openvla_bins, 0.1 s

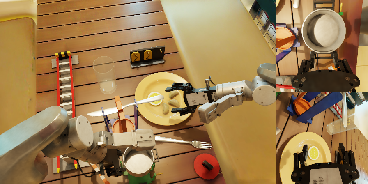R 112 25 750, -88 14 46, -30 -90 -32, 67. L -51 189 650, 32 42 85, 18 85 -49, 39. Camera 809, 0 -50 -87

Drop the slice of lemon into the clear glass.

126 127 133 116 134 135 246 128 128 128 128 128 128 96
